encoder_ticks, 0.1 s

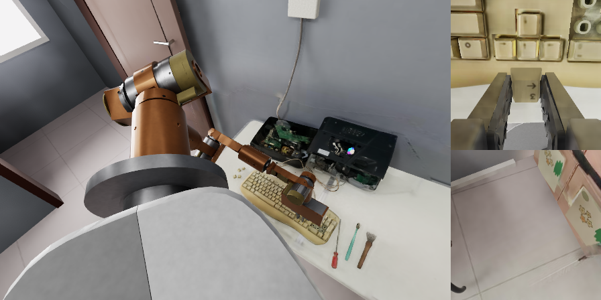R joints 116 -87 -68 -79 11 53 -8, 698 -444 173, 67 -1 -74, 1 -100 2, 84. L joints 63 74 -39 -93 -27 80 -88, 416 316 85, 0 -2 -100, 41 -91 1, 14. Base. Head 65 56. Camera 133 54 952, 15 65 -74, 89 -41 -18
3370,1055,1269,1152,2176,2647,1954,84,2768,2887,1604,990,1744,2964,1050,14,0,0,2048,2790,2680

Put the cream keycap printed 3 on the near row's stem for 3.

3370,1055,1269,1152,2176,2647,1954,84,2716,2925,1610,1051,1720,2964,1062,12,0,0,2048,2789,2680
